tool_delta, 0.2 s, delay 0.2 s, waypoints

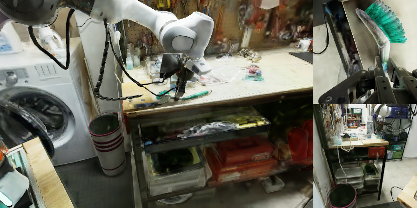R 77 406 668, -19 97 14, 10 -13 99, 12. Camera 428, -2 55 83, 100 4 0

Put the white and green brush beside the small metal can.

R501502499500502498488
